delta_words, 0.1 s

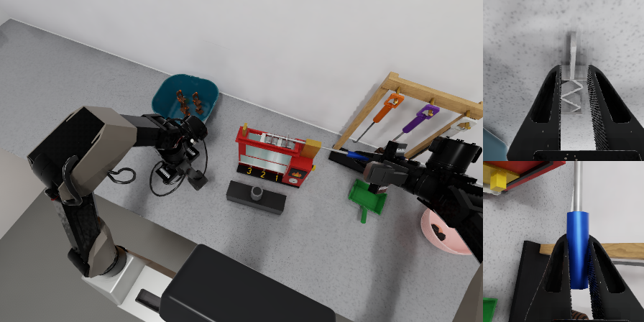R 298 519 256, -51 54 68, 20 -69 70, 15. L -184 665 275, -5 100 7, -68 2 -73, 20. Camera 727, 0 91 42, 100 0 0

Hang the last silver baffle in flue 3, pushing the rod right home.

R right 0 tipaway 0 close 15 L left 1 down 18 tipnear 1 close 2
